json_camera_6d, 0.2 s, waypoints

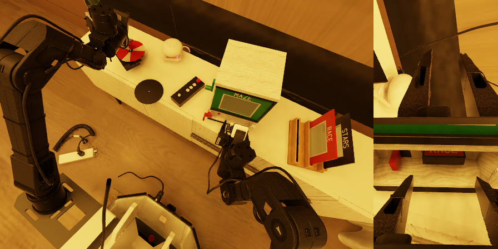R 175 11 631, 30 -71 64, 95 29 -12, 66. L -215 -378 624, 13 -81 58, 34 -51 -79, 27. Camera 919, 0 -38 -92
{"right": {"position": [0.175, 0.011, 0.631], "rotation": [0.100, -0.642, -0.760, 0.948, 0.293, -0.123], "gripper": 0.066}, "left": {"position": [-0.215, -0.378, 0.624], "rotation": [-0.933, -0.294, -0.208, 0.338, -0.512, -0.790], "gripper": 0.027}}

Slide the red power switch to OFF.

{"right": {"position": [0.175, 0.011, 0.631], "rotation": [0.094, -0.642, -0.761, 0.949, 0.290, -0.127], "gripper": 0.066}, "left": {"position": [-0.214, -0.355, 0.645], "rotation": [-0.961, -0.159, -0.228, 0.278, -0.581, -0.765], "gripper": 0.026}}
